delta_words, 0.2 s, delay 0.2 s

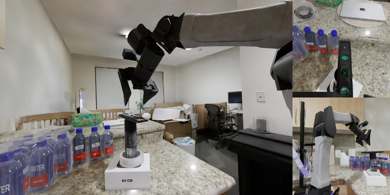R -39 10 420, -43 57 70, 85 -1 53, 74. Camera 323, 0 -2 100, 100 3 0

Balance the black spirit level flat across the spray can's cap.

R right 6 up 7 near 1 tipaway 1 cw 1 tipleft 1 close 1
